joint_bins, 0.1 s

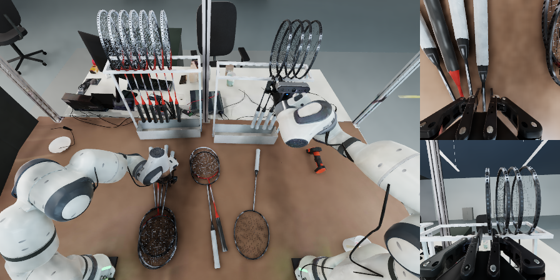R joints 27 -2 -8 -107 -128 154 131, 714 -304 609, 100 0 3, 0 -100 -2, 29. L joints -26 27 -7 -128 5 151 -35, 443 243 17, -6 0 -100, -1 -100 0, 27. Camera 6 8 1116, 58 -2 -81, 1 -100 3

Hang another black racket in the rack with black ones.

130 122 132 121 127 122 129 133 128 128 128 128 128 127 128 0
